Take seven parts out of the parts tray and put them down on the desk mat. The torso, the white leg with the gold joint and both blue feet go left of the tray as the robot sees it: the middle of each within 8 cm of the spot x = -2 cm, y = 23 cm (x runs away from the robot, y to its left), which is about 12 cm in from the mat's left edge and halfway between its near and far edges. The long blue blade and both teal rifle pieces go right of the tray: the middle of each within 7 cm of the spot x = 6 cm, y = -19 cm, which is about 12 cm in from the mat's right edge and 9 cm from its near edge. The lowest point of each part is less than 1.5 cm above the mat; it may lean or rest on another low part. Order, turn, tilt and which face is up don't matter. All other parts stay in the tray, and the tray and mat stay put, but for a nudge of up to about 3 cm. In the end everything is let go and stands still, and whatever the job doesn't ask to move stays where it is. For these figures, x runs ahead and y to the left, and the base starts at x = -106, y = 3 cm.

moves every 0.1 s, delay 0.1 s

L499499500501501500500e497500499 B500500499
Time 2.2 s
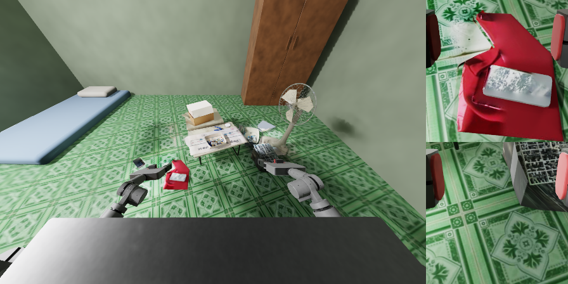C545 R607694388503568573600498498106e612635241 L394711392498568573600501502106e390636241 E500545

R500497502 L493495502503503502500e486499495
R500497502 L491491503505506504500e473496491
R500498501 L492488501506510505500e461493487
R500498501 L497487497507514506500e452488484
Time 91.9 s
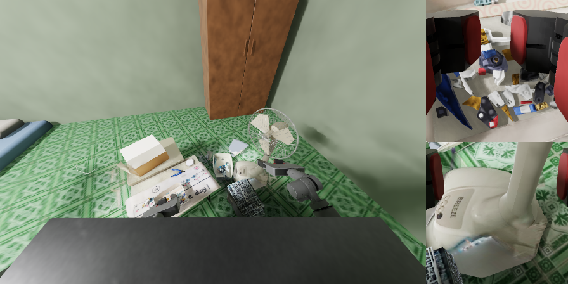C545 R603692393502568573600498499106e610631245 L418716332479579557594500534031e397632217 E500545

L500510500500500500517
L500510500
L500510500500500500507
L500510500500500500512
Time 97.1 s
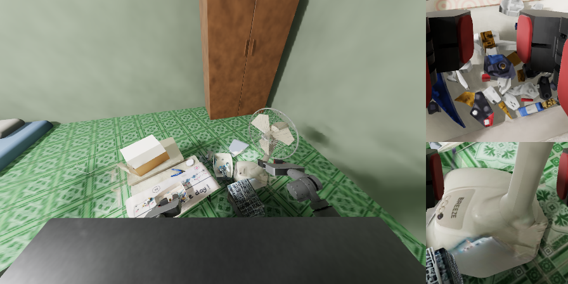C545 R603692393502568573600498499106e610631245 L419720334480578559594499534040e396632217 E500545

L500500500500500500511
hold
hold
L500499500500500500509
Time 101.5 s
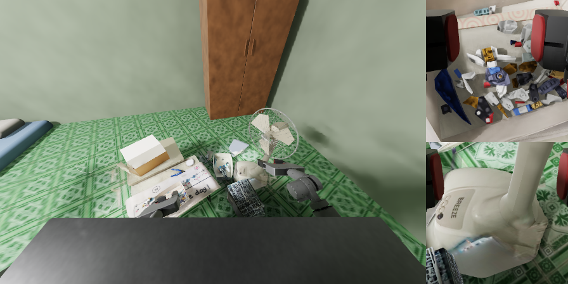C545 R603692393502568573600498499106e610631245 L419708334480579558594500533071e400631217 E500545

L500500500500500500540
L500500500500500500509
hold
L500500500500500500506
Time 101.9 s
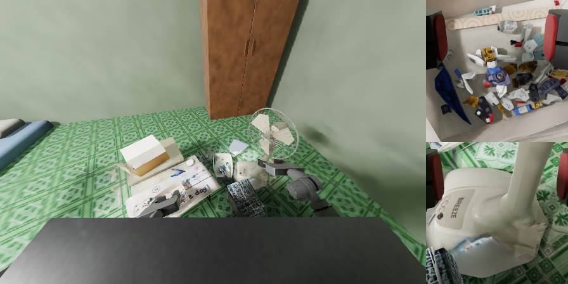C545 R603692393502568573600498499106e610631245 L419708334480579558594500533102e400631217 E500545

hold
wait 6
L501502497500498500460
L503506495500496500460
L504507495500496500460
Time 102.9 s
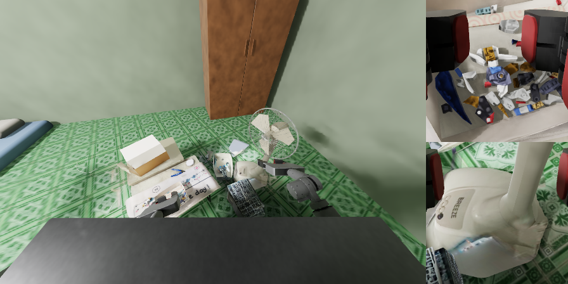C545 R603692393502568573600498499106e610631245 L419708333478579557594500535060e401631217 E500545

L504506495500496500460
L503506495500496500482
L503507494500496500487
L504507494500496500500
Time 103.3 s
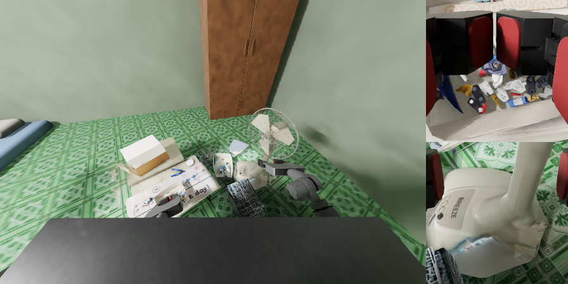C545 R603692393502568573600498499106e610631245 L421711331475579556591500541002e406631217 E500545

L504507494500496500500
L503506495500496500500e504502507
L503506495500495500500e503502509
L501509497
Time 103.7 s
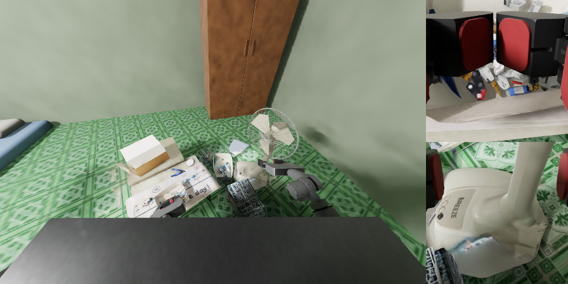C545 R603692393502568573600498499106e610631245 L422714328471579554588500547002e408631217 E500545

L500512499
L500511500
L500509500
L500508500
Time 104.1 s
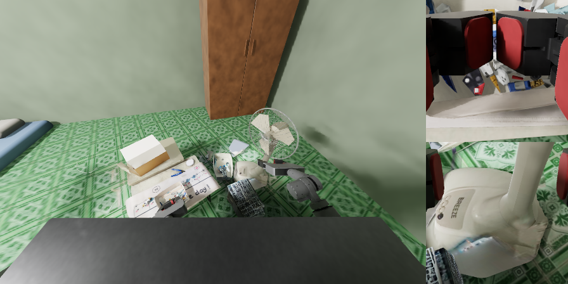C545 R603692393502568573600498499106e610631245 L422718328470579554587500549002e409631219 E500545

L500508500e493502506
L500506500e493502507
L500504500
L498502502
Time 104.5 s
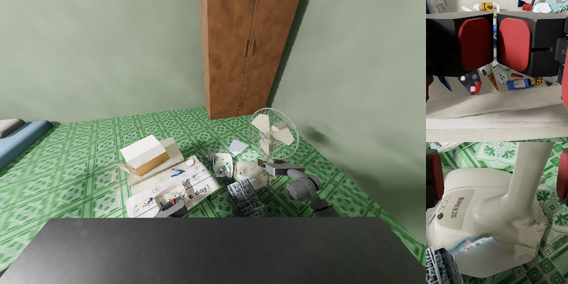C545 R603692393502568573600498499106e610631245 L423721328471579554587499549002e407632221 E500545

L497500504
L496500504
L496500504
L495500505
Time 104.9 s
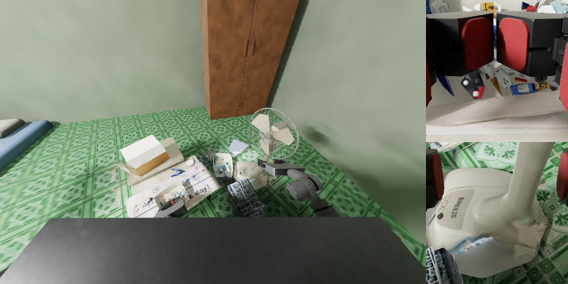C545 R603692393502568573600498499106e610631245 L421722329470579554587500549002e406632222 E500545

L495500506
L495500505
L495500506
L494501506e492502507
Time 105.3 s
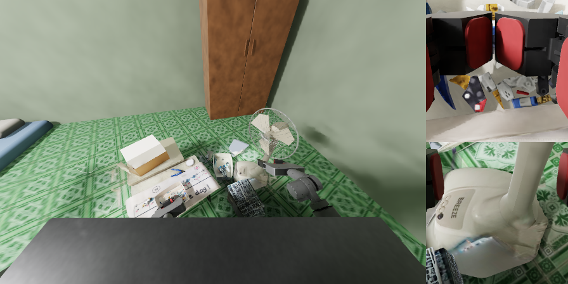C545 R603692393502568573600498499106e610631245 L419722331470579554587499549002e405633223 E500545

L494500505e492502507
L494500505
L494500505
L498497502
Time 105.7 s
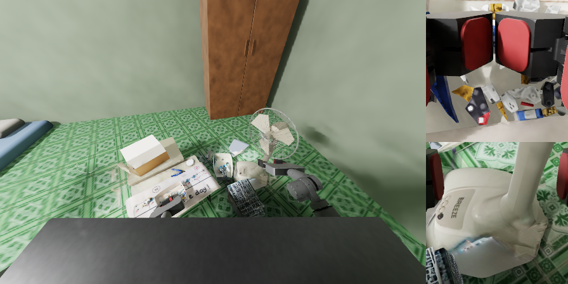C545 R603692393502568573600498499106e610631245 L417722334470579554587499549002e403633225 E500545

L501495499
L502491499
L501488499
L500487499
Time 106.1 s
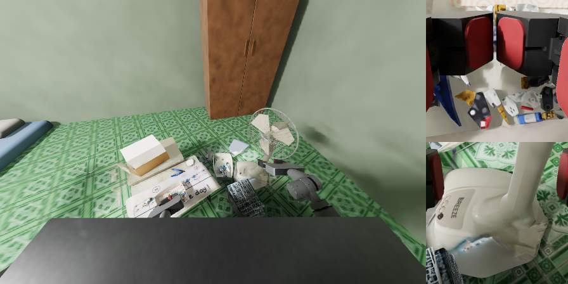C545 R603692393502568573600498499106e610631245 L417719334471579554587500548002e402633225 E500545

L499487500
L498487501
L498486502
L498488501
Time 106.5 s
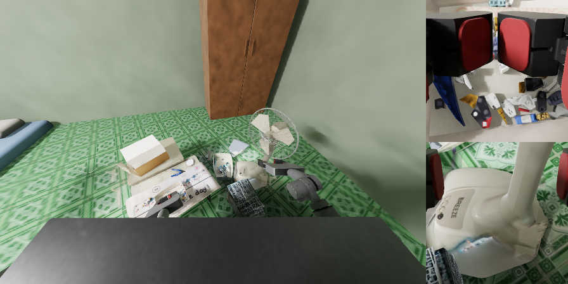C545 R603692393502568573600498499106e610631245 L416714334471579554588500548002e403633225 E500545

L498489503499501499540
L497490505498501499540
L496490505498500499540
L495490505498500499540
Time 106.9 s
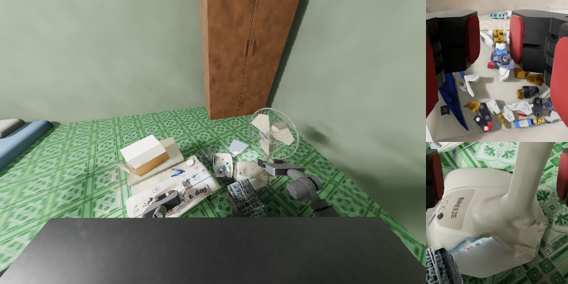C545 R603692393502568573600498499106e610631245 L415709336472580553588500548056e404633226 E500545

L498494504498500500539
L500498501499500500528
L500500500500500500508
hold
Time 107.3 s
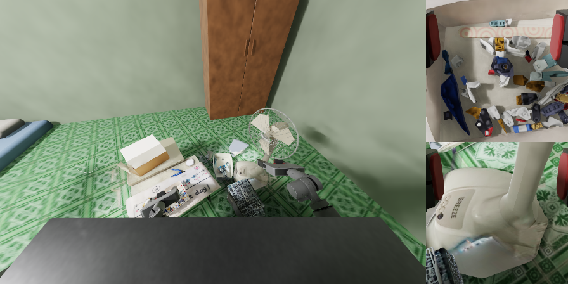C545 R603692393502568573600498499106e610631245 L414707337472581551588500548106e405634229 E500545

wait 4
L501500500500499500495
L502502500500497500495
L503502500501497500495
L503502499501497500495
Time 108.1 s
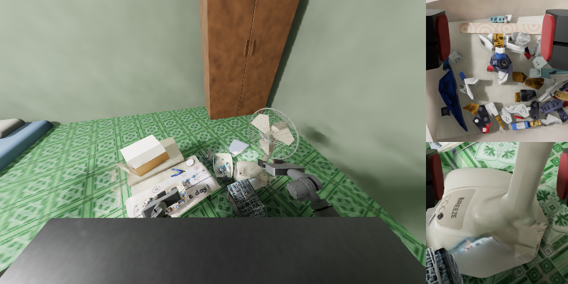C545 R603692393502568573600498499106e610631245 L415707337471581551587500550087e406633229 E500545

L502502499500497500495
L502502500500497500495e500501508
L502502500501497500495e498501509
L503502500501498500495
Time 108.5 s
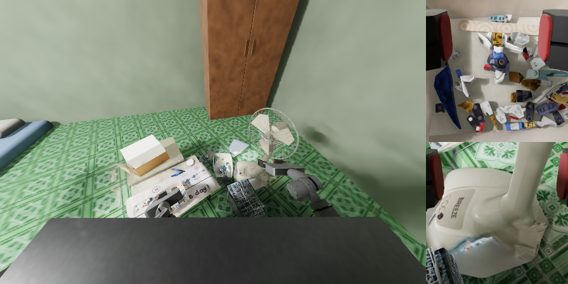C545 R603692393502568573600498499106e610631245 L416708337469581550584499554069e408633231 E500545

L502503499500498501495
L502503500500497501495
L501505500500498500495
L500508500500499500495
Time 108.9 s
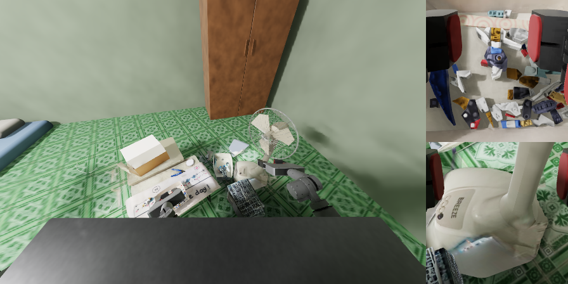C545 R603692393502568573600498499106e610631245 L417710336466580549583500556046e410633233 E500545

L500509500500500500517e492501505
L500509500500500500495e491502505
L500509500500500500517
L500509500500500500495
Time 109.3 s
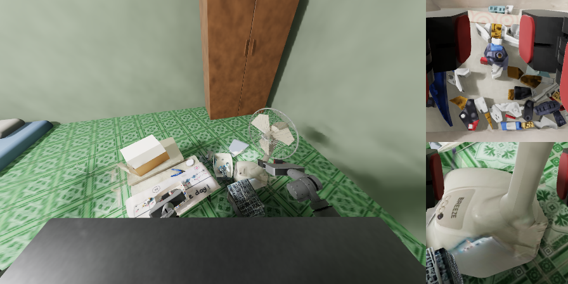C545 R603692393502568573600498499106e610631245 L417713336466580549582500557036e408634234 E500545

L500509500500500500525
L500509500500500500495
L500510500500500500515
L500510500
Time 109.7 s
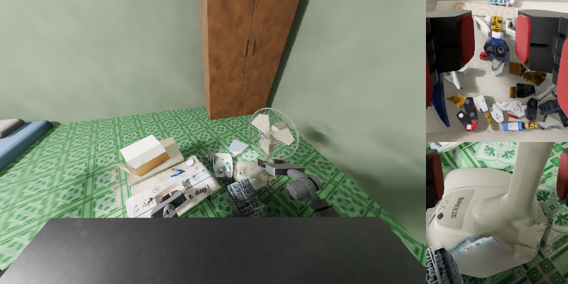C545 R603692393502568573600498499106e610631245 L417717336466580549582500557047e408634234 E500545

L500510500
L500510500500500500514
L500510500500500500506
L500510500e494501504
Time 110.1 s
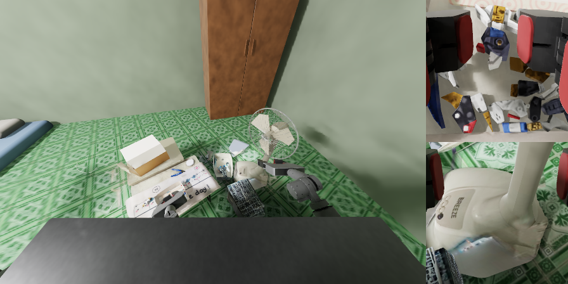C545 R603692393502568573600498499106e610631245 L417721336466580549582500557045e407634234 E500545

L500506500500500500505e494501504
L500503500500500500509
L500502499500500499495
L501502499500500499495
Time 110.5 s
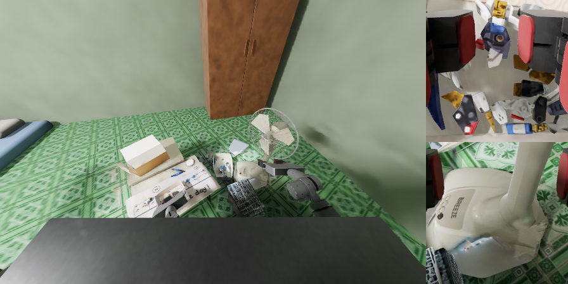C545 R603692393502568573600498499106e610631245 L417723337466580549582500557043e406634236 E500545

L501502500500500500495
L500501499500500500495
L500501499500500500495
L500501500500500500495
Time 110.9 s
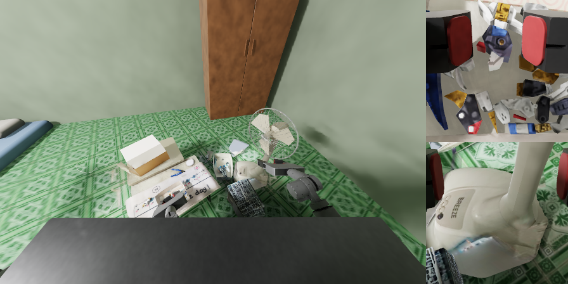C545 R603692393502568573600498499106e610631245 L417724337466580550582500557031e405634236 E500545

L500501499500499500495
L500500500500499500495
L500499499500500500495
L500498499500500500495
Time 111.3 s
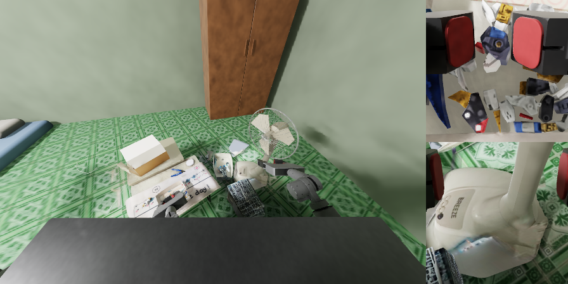C545 R603692393502568573600498499106e610631245 L417724337466580549582500557013e405634235 E500545

hold
L500499500
hold
L500501500500500500508
L499497501
L499493502
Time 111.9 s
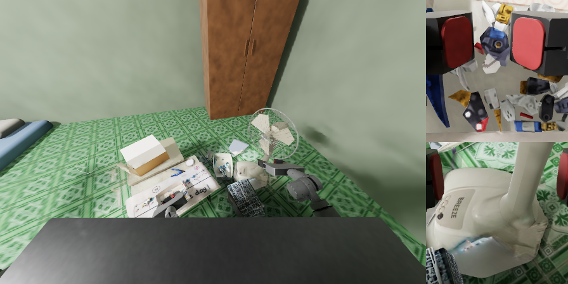C545 R603692393502568573600498499106e610631245 L417724336466580549582500557011e405634235 E500545

L500490501
L500487500
L500490499
L500490500
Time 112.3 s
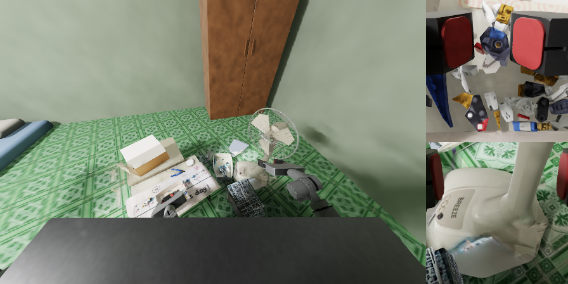C545 R603692393502568573600498499106e610631245 L417720337466580549582500557010e406634235 E500545

L500487500
L500486500
L499492500
L499492499
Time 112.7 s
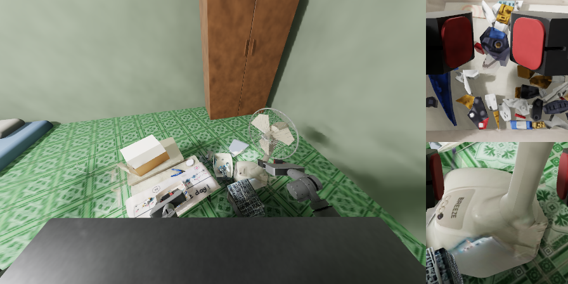C545 R603692393502568573600498499106e610631245 L417715337466580549582500557010e406634235 E500545

L500488500
L500486500
L500489500
L500490500
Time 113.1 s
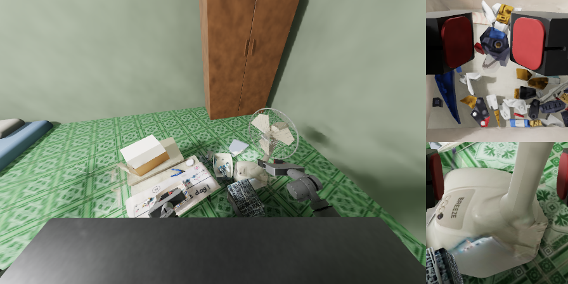C545 R603692393502568573600498499106e610631245 L417710336466580549582500557010e407634235 E500545

L500487500
L500486500
L500486500
L500492500
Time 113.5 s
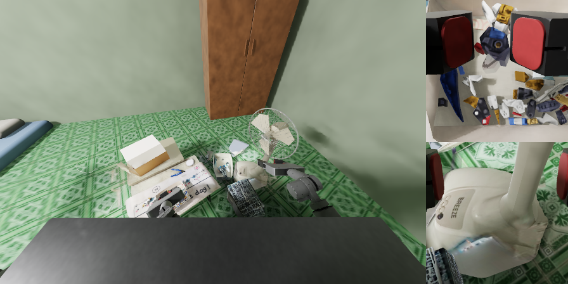C545 R603692393502568573600498499106e610631245 L417705336466580549582500557010e408634236 E500545

hold
hold
hold
L495500496
L490500492500502500500
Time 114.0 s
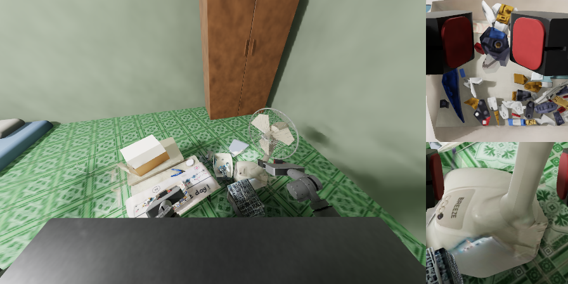C545 R603692393502568573600498499106e610631245 L417703336466580549582500557010e408634236 E500545

L490500491
L490500492499502500500
L489500492
L489501491500501499500e493498481
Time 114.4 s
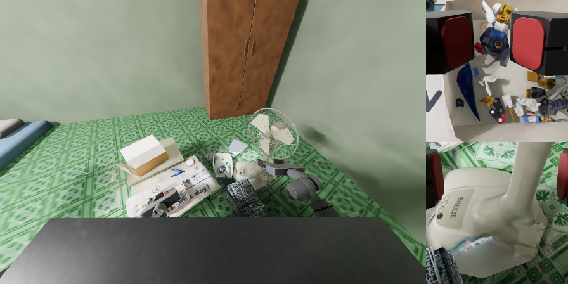C545 R603692393502568573600498499106e610631245 L413703333467581549583500555010e404634232 E500545

L488501490500502499500e494498478
L488500490
L489500491499501500500
L491500493
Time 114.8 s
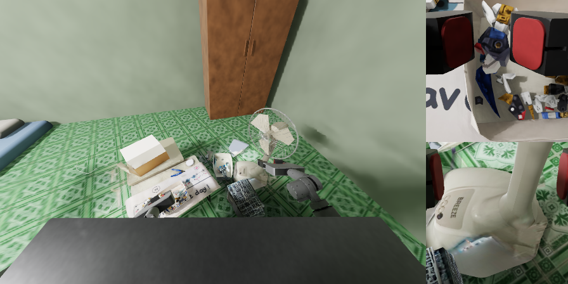C545 R603692393502568573600498499106e610631245 L408703329469581549585499553010e400633224 E500545

L491500492500502500500e496496483
L490500491e495495479
L488501490499501500500
L489501491499502500500
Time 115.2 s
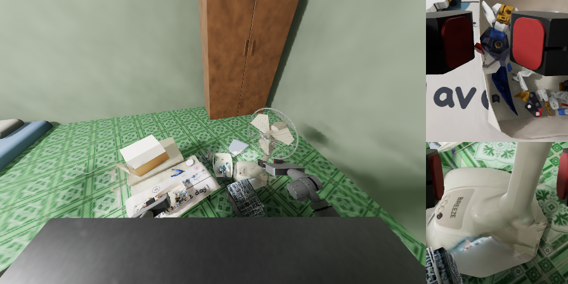C545 R603692393502568573600498499106e610631245 L404703325471582550586500552010e397632218 E500545

L489500491
L489500491500502500500e490485481
L489500491e488477480
R500498500 L491499492
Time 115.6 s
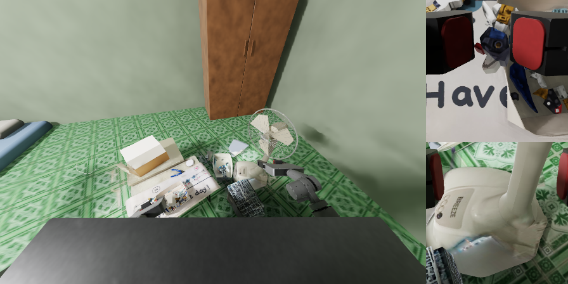C545 R603693393502568573600498499106e609631245 L399705321472582550587500549010e391629213 E500545

R500498500 L492499493499501499500
L490500492499502499500
R500498500 L489498491
R500498500 L489498491500502500500
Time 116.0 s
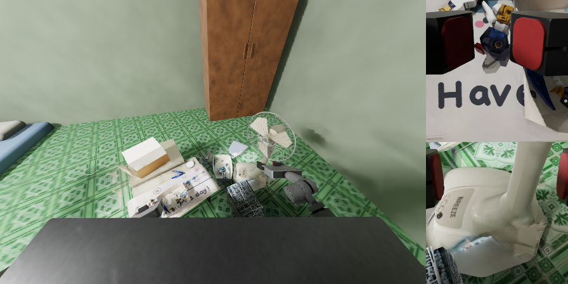C545 R610703388502568573600498499106e615636238 L401715313473582550588500547010e391632203 E500545

L490500490
L489500490499502500500
L489500491
R500498500 L492498493
